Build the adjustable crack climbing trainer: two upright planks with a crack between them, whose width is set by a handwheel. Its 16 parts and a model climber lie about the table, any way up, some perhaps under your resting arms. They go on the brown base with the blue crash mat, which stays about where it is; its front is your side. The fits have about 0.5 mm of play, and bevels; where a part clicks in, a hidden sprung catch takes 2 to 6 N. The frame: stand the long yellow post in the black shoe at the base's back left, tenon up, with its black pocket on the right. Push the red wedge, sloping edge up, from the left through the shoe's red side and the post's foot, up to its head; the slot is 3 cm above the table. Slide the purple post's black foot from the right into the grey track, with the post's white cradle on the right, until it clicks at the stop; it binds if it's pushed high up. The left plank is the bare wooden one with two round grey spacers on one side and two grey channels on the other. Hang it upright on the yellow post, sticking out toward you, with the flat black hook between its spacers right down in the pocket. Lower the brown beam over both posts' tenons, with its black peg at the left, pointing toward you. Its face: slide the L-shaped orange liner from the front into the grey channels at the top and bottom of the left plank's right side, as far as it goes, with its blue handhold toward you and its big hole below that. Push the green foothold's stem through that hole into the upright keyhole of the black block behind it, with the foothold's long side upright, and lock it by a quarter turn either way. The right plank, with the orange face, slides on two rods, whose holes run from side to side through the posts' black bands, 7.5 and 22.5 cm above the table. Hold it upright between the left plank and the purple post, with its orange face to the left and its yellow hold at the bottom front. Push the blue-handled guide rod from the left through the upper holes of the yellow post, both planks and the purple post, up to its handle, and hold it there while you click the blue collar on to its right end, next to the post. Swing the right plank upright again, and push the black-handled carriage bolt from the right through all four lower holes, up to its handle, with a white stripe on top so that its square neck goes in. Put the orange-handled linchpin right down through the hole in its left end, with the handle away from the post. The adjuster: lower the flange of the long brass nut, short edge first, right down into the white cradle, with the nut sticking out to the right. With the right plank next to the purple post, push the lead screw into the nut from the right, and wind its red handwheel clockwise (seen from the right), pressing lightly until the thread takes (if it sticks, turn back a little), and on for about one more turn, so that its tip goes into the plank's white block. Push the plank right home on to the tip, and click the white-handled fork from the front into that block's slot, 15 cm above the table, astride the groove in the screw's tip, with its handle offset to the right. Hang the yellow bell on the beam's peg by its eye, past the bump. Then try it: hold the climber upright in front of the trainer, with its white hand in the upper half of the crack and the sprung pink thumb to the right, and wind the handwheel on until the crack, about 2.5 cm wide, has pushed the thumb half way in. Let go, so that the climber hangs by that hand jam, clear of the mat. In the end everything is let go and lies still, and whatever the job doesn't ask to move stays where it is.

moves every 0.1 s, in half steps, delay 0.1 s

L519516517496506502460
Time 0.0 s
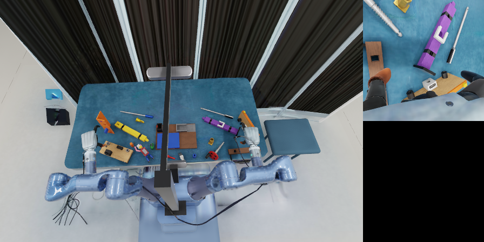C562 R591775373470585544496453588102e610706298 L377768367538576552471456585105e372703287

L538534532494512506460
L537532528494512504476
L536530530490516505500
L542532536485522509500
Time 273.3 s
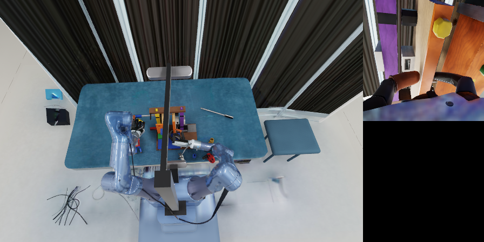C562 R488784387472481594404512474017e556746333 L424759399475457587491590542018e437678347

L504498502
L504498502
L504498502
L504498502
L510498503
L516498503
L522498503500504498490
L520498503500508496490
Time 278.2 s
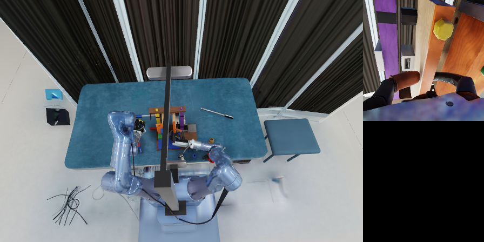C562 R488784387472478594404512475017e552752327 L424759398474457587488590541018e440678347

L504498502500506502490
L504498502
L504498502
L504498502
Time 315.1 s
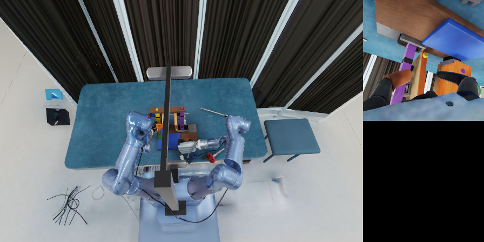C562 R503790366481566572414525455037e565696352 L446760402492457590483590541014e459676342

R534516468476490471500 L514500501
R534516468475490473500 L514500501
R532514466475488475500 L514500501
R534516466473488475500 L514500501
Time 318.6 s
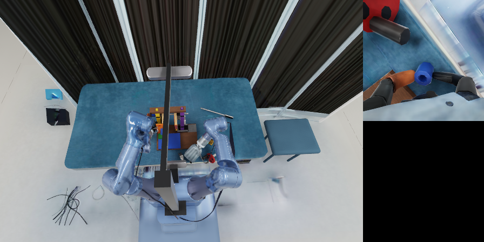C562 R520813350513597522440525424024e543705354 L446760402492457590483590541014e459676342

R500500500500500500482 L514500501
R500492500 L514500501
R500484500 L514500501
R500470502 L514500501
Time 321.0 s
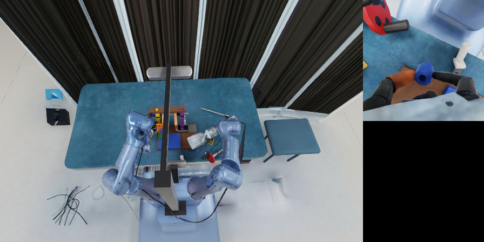C562 R521795357495599484409489460024e561711352 L446760402492457590483590541014e459676342

R497482518479528513490 L514500501
R499482518479528515490 L514500501
R499482518479530515490 L514500501
R499482518479530515490 L514500501
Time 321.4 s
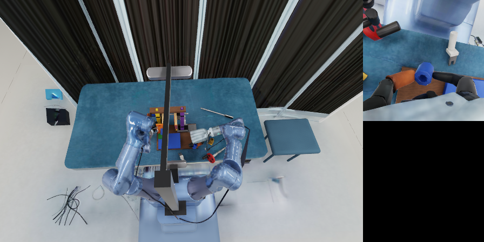C562 R521791361482594471404476482024e568717349 L446760402492457590483590541014e459676342

R499480520479528513490 L514500501
R501482520477528513490 L514500501
R501482522477528513490 L514500501
R501482522479528513490 L514500501
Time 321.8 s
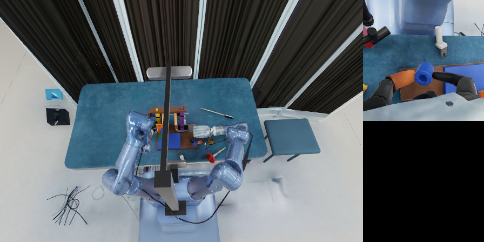C562 R521787364468586460406467506024e572720345 L446760402492457590483590541014e459676342

R503482524479528513490 L514500501
R505482524477530513490 L514500501
R505482526477530511490 L514500501
R505480526475528511490 L514500501
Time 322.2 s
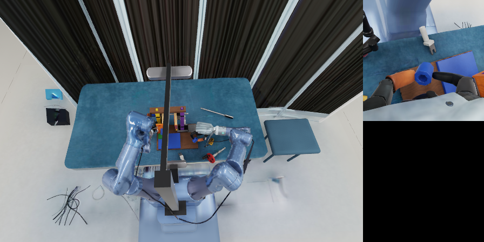C562 R521784369452575455412463531024e576721343 L446760402492457590483590541014e459676342

R504478528475528513490 L514500501
R506480530477528513490 L514500501
R506480530475528511490 L514500501
R506478532475526511490 L514500501
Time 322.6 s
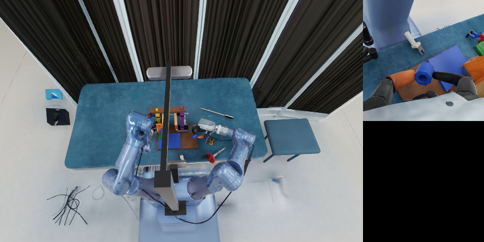C562 R522780374438562453423464554024e578718343 L446760402492457590483590541014e459676342

R504476534475526511490 L514500501
R504476538475526513490 L514500501
R504474540473524513490 L514500501
R504474542473522513490 L514500501
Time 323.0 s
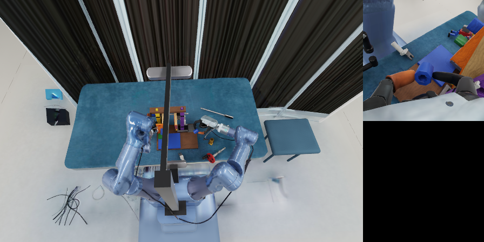C562 R523775381425547454437471572024e580714343 L446760402492457590483590541014e459676342

R504472544475522515490 L514500501
R501472546473522515490 L514500501
R499470548473520515490 L514500501
R495470552473518517490 L514500501
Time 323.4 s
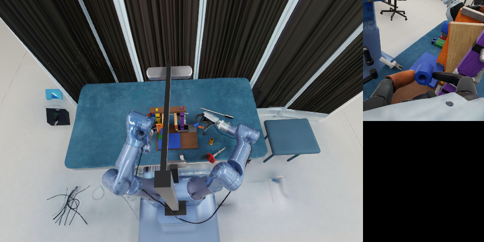C562 R523769389414530458452481586024e580710344 L446760402492457590483590541014e459676342

R493472550475516517490 L514500501
R494484532485510511490 L514500501
R493486526487508509490 L514500501
R491486526485508511490 L514500501
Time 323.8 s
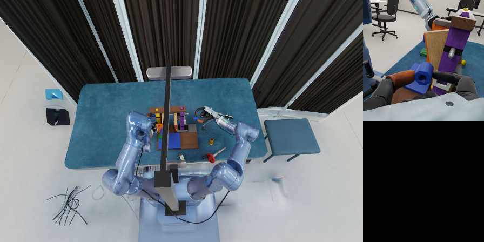C562 R522765397409515462460490591024e578708346 L446760402492457590483590541014e459676342

R489484523487506511490 L514500501
R493488520490506507490 L514500501
R495494514494504504490 L514500501
R493494510494504504490 L514500501
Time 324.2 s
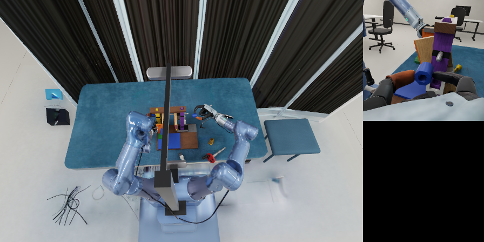C562 R520763400407507465464496593024e577706346 L446760402492457590483590541014e459676342

R490494507494506506490 L514500501
R487492509494506506490 L514500501
R489494509492506506490 L514500501
R489494509492506506490 L514500501
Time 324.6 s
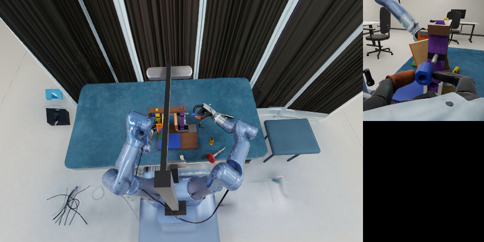C562 R518762402405503468468500595024e577705347 L446760402492457590483590541014e459676342

R492496508494504504490 L514500501
R496496506 L514500501
R500496504 L514500501
L514500501
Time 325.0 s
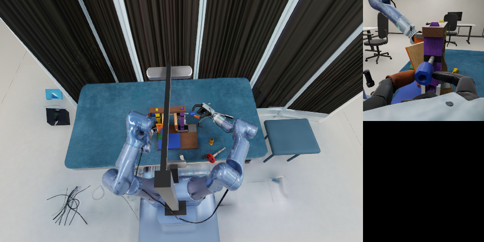C562 R517762403405500469469502595024e576704347 L446760402492457590483590541014e459676342

L514500501
L514500501
L514500501
L514500501
L514500501
R494500500504502500490 L514500501
R490500499506504500490 L514500501
R488500497506504502490 L514500501
R490502497506504502490 L514500501
R490502497 L514500501
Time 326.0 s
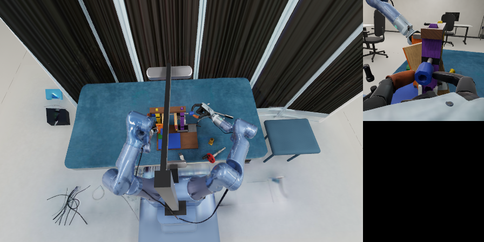C562 R515762403404502472472497596024e576705347 L446760402492457590483590541014e459676342

R488502497 L514500501
R488502497 L514500501
R488502497 L514500501
R488502497 L514500501
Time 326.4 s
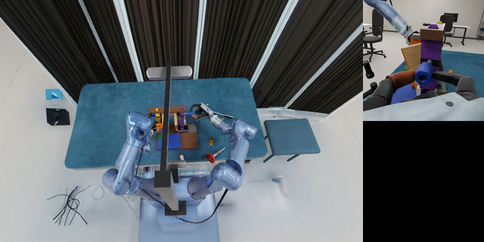C562 R514762403404501473473496596024e575705348 L446760402492457590483590541014e459676342

R488502497 L514500501
R482500497 L514500501
R478500497 L512500501
R476500497 L514500501
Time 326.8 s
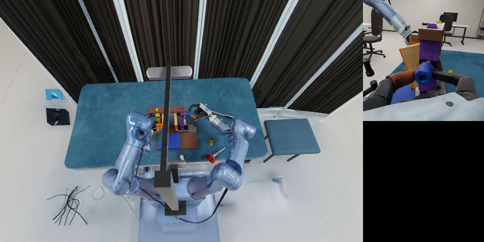C562 R511762403404502473473497596024e575705348 L446760402492457590483590541014e459676342

R476500497 L514500501
R484500497 L514500501
R484500495 L514500501
R486500495 L516500501
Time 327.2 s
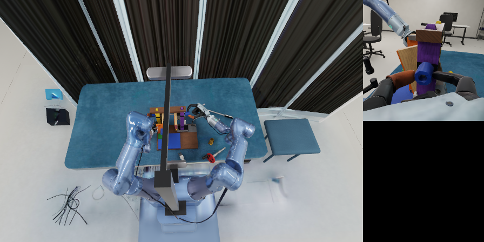C562 R509762403404502473473497596024e573705349 L446760402492457590483590541014e459676342

R486500493 L516500501
R488498493 L516500501
R486498491 L516500501
R485498489 L518500501
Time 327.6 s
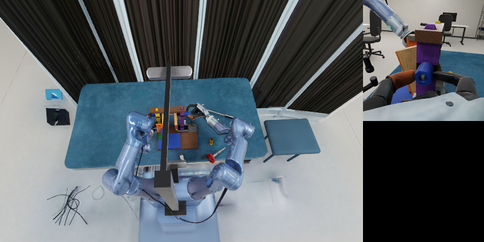C562 R508762402403502474474497596024e573705349 L446760402492457590483590541014e459676341

R481498489 L518500501
R481498487 L518500501
R483498489 L518500501
R485498489 L518500501
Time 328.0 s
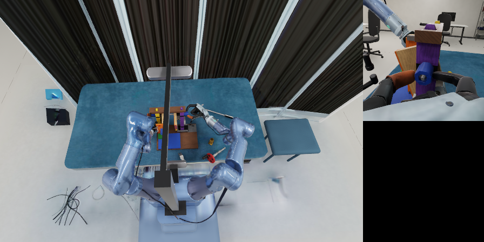C562 R507762402403502475475497597024e573704349 L446760402492457590483590541014e459676341

R485498489 L518500501
R485498489 L518500501
R485498489 L518500501
R485498489 L518500501
R485498489 L518500501
R485498489 L518500501
R488498491 L514500501
R492500494 L508500500
R496500496 L502498500
R496500494 L504498500
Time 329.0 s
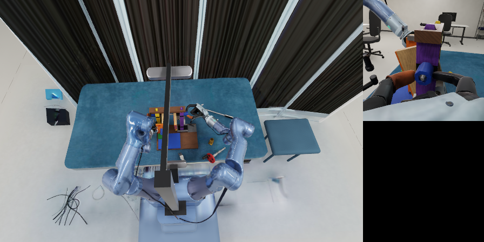C562 R507762402404502474473497596024e573705349 L446760402493457590484590541014e459676342

R496500494 L504500500
R494500496 L504500502
R494500496 L504500502
R494500494 L504498500
R496500494 L504498500
R496500496 L504500500
R496500496 L504500502
R496500496 L504500502
R496500496500498500526 L504500502500500498526
R496500496500498500526 L504498500500500498526
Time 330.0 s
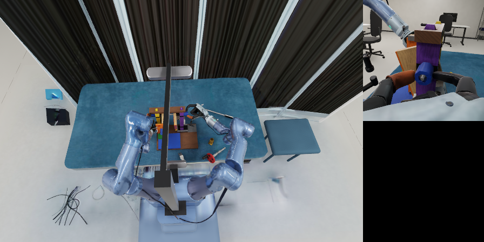C562 R507762402404501473473497596024e573705349 L446760402493457590484590541015e458676342

R496500496500498500519 L504498500500500500517
R506502506500504500506 L494498502500498500506
R506502506 L494498502
R504502502 L496498502
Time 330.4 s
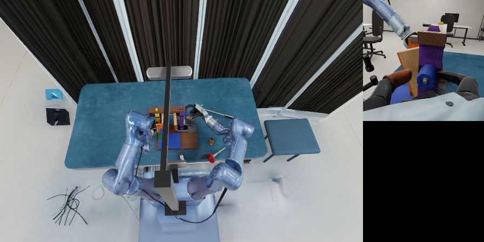C562 R506762401404501472472496596037e573705349 L447760402494458590485590541028e458676342

hold
R518500507 L482498497
R533500512 L468496496
R555500515502500496496 L444494493500500502500
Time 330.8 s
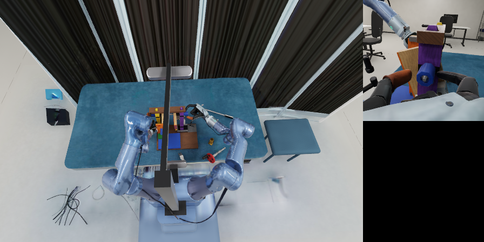C562 R509762402404500473473497596037e574705348 L444760402493458590485590541028e455676343

R569502518500500494500 L432492490
R555502515 L444494493500500502500
R551508511501504490500 L449498487501502510500
R560512509501508484500 L441502481503506516500
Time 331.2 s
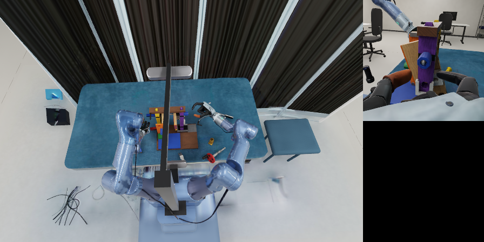C562 R519762405404504473473498596037e578705346 L433759401496457590483589542028e447677346

R573514516499512482500 L431508474501504518500
R571516516497512482500 L436510470501506518500
R571520514497510480500 L440512467501508520500
R569520514497510478500 L438516465499506520500
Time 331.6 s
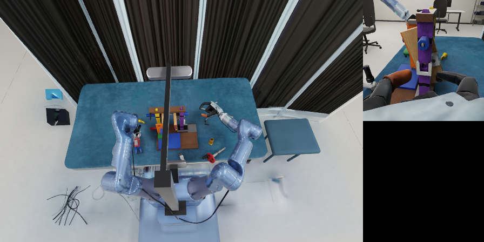C562 R533765408403516481481502598037e581701345 L419760395506456589472585544028e440684348

R569522514497512478500 L442516461497506520500
R571524514497512478500 L442516457497506520500
R569526512497512480500 L444516457497506518500
R569526514499512478500 L444514457497506518500e468554500
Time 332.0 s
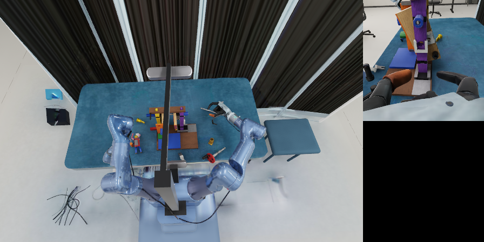C562 R547770411405530488489506599037e583698343 L407763387516458590462581544028e432694349

R569526514497514478500 L444512457497506520500e466554496
R569524514497514478500 L448514457497506518500
R567526514497512478500 L446514457497506514500
R567530512497512478500 L442512459497506514500
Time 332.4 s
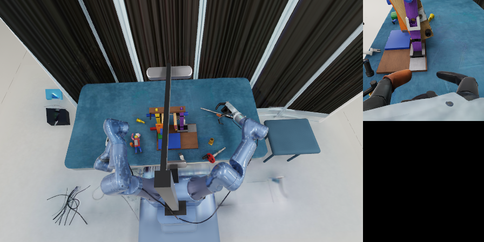C562 R560776413410544495499509600037e584696342 L396765379524462589454577545028e424703348

R565528512497512478500 L444510461497504512500
R563528511497514478500 L471506478500502506500
R565530516497514476500 L494502494
R557528513497512480500
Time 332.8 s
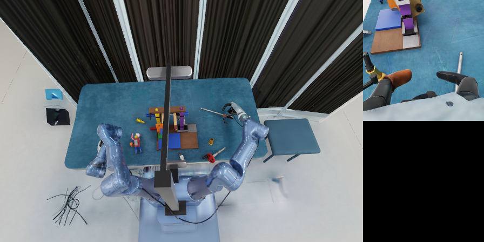C562 R573782416419558502509510599037e584697342 L389766374528464589451574545028e417708346

R555530513497512480500
R557538511497514478500
R554534509497514480500
R549536511497514480500
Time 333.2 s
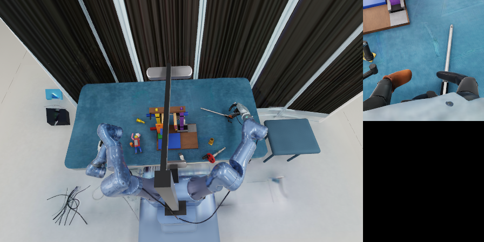C562 R583789418429570507519510598037e584699343 L389766374528464589451574545028e417708346

R553542513497514476500
R543536510497512482500
R534538510497512484500
R529538512497510482500
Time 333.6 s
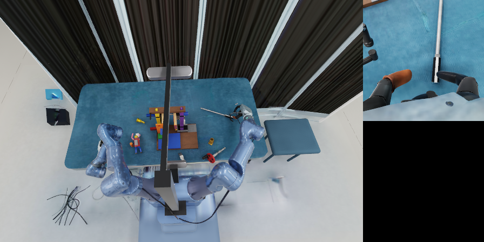C562 R593797421442581511528507596037e582703344 L389766374528464589451574545028e417708346

R522538509497510486500
R520528509499508488500
R510516505498504494500
R502514504500504498500
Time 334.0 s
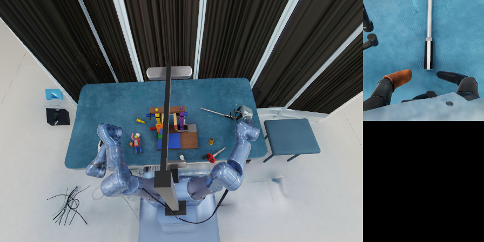C562 R596803422449585512534507594037e579708345 L389766374528464589451574545028e417708346

R500516506500502496500
R498520502
R500516502498502496500
R502514502
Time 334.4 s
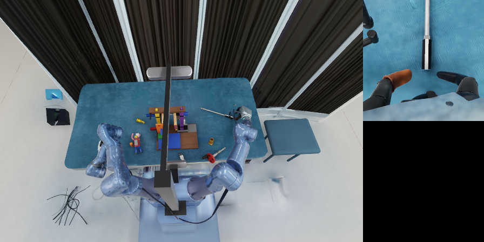C562 R596806423451587513535506593037e577711345 L389766374528464589451574545028e417708346

R498514504500502498500
R500512504500502496500
R502512500
R500504502
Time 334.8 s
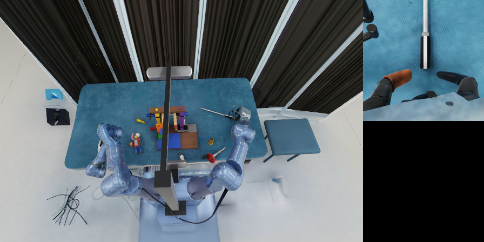C562 R596809423453587513537506593037e576713346 L389766374528464589451574545028e417708346

hold
hold
hold
R494514502
R488526505498502498500
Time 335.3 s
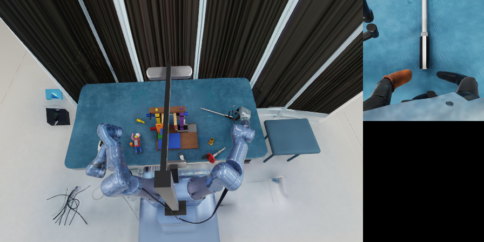C562 R596809424453587513537505593037e575715346 L389766374528464589451574545028e417708346

R486530503
R486524503
R492516504
R494516502
